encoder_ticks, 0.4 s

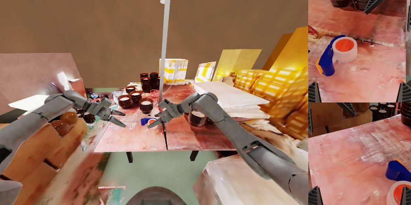R joints -19 -36 -28 -123 19 -71 48, 529 32 194, 29 68 -67, 92 -39 0, 119. L joints 26 65 15 -91 -26 24 -78, 540 246 194, 22 -71 -67, -96 -30 0, 119. Base. Camera 42 23 644, 86 -1 -51, 0 -100 0
1836,1638,1726,650,2267,1236,2593,119,2347,2790,2224,1010,1755,2318,1164,119,0,0,2048

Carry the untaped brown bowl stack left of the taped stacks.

1836,1638,1726,650,2267,1236,2593,119,2347,2790,2224,1010,1755,2318,1164,119,20,4,2045
